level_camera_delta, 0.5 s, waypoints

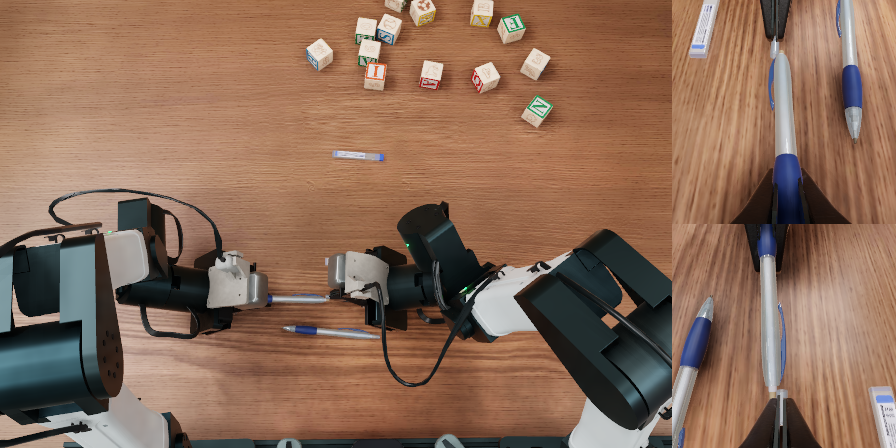R 9 884 191, -81 59 3, 3 -1 100, 5. L -97 884 184, 79 61 0, 1 -2 -100, 10. Camera 898, 0 95 32, 100 0 0

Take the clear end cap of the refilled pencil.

R501497492497497504497 L502500499499501500498
